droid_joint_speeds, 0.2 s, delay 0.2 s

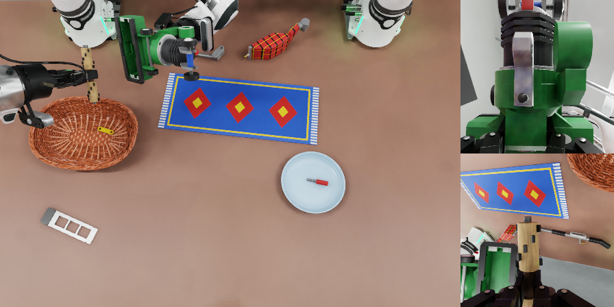R joints -32 4 35 -115 35 81 10, 391 -338 338, -55 54 -64, -34 -84 -42, 13. L joints -82 45 0 -101 136 78 134, 309 -188 336, 74 -36 57, -62 -4 78, 41. Camera 844 27 1039, -33 -2 -94, -2 100 -2

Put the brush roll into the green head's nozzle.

[0.06, 0.04, 0.05, 0.05, 0.20, -0.15, 0.28, 1.00, 0.00, 0.01, 0.00, 0.01, 0.01, 0.03, -0.02, 0.99]
